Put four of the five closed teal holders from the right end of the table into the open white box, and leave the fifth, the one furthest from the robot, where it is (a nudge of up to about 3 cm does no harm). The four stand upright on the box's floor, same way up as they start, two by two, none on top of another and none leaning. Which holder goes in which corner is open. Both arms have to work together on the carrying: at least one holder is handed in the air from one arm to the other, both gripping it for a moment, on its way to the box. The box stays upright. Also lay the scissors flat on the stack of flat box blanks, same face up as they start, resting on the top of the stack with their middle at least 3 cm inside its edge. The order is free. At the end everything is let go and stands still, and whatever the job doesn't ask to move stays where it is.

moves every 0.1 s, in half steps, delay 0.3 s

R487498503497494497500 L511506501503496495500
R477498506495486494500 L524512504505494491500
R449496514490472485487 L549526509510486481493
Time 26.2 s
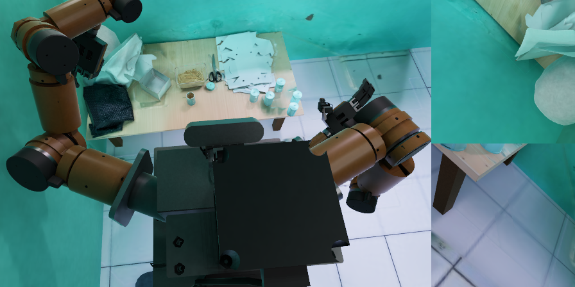C568 R631776411492563578401500490150e643768320 L371715435489557582506582443151e384643378

R424494519486460477487 L573540512518480472493
R406490524484448474486e556480505 L591550515522476464495e483500504
R391488529480440470486e569476518 L602554516523472460495e478500502
R388488528479438468485 L609556515522470458494
R389488530480438470486 L605554514521468459495
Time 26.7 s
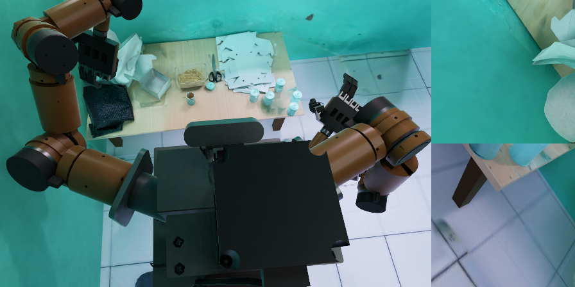C568 R616775415482571568407511464130e651765321 L384723438487549586528585456142e383643378

R388486531480438470486 L604552509519458458494
R388486531479438468487 L604550507515452456494
R388484531479438468485 L605546504510446453492
R389482533481440471486 L600544498506442451494
R401482528484446474489 L597542497502436449493
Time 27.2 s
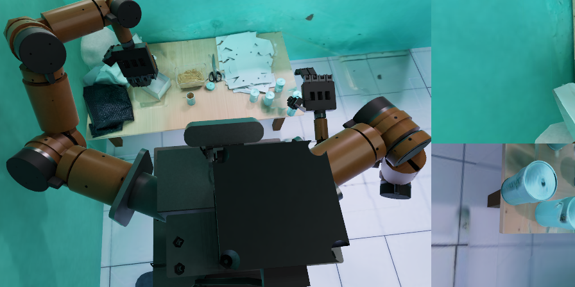C568 R585772423476590536451520416096e668758334 L414738442472538588571570492128e379642378

R417482525488456479490 L588538497497434450493
R443486519491470486500e480492569 L577534498497432453493
R463488512495482494500 L568532500496428451494
R484496506497492497500 L552528503496430454493
L541524505494432455493
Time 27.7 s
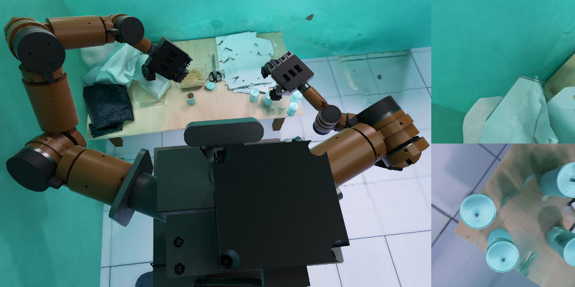C568 R559770430489599510502511401071e670754358 L441749442446556563584530545110e379643378

L529522507494432455493
L519520507494430455494
L505520509498430454493
L495520509504428455493e477588556
L478520508510430455492e503592550
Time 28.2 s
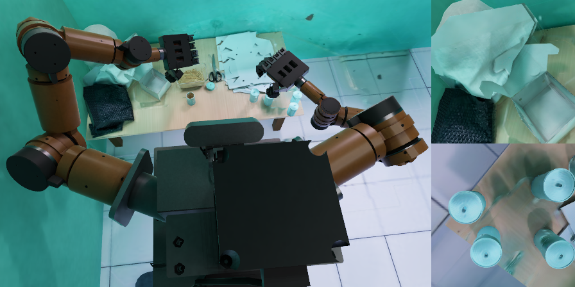C568 R555769432491599508508509401072e668753363 L453755445449584521541502591092e383648382

L464520507512428456493
Re495508491 L464516507513438466494
Re494508490 L470516504513448471495
L480514504507464481500e566522495
L488510502504478489500e557494487
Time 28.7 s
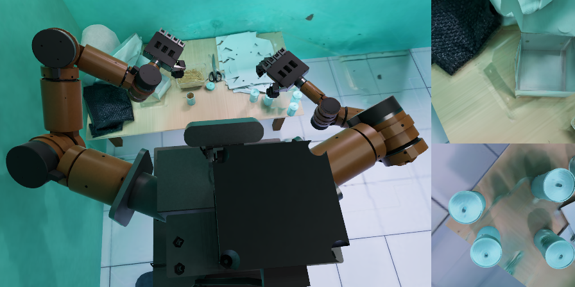C568 R555769432491599508508509401072e668753363 L448758449483598505470490595074e385667393

L493500504503490497500
hold
hold
hold
R504510499
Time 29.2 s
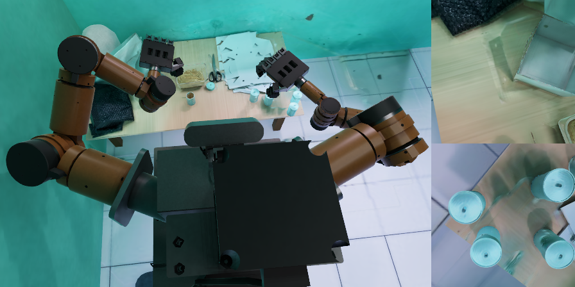C568 R555769432491599508508509401072e668754361 L444761450495600507446491584072e396674393

R507518496
R519540492
R527562488
R528568490
R526568491
R517558496
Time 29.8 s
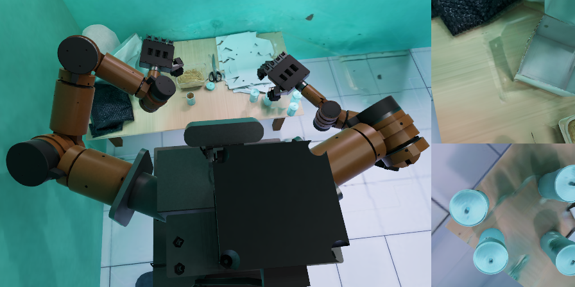C568 R558775430490599508508509401072e670754356 L444761450495600507446491584072e396674393

R510548499
R503534500
R501526502
R501512504500502500477
R499502508500502500477
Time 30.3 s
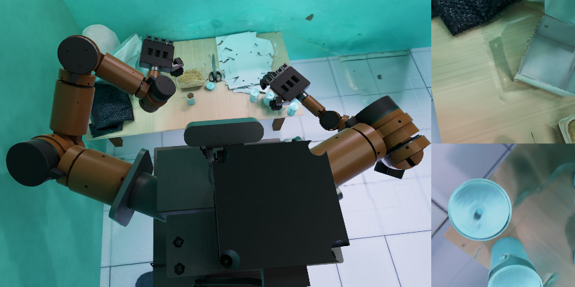C568 R562791428491599508508509401072e672755350 L444761450495600507446491584072e396674393

R498498507498500501481
R499498506500500500482
hold
hold
hold
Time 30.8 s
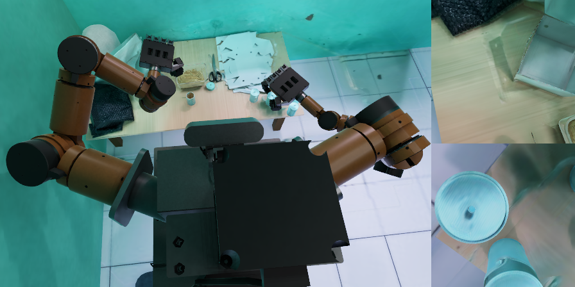C568 R562793430491599508507508401032e672755351 L444761450495600507446491584072e396674393

hold
R500488500500500500494
R500474500500500500494
R500444500
R500418500
R495414497
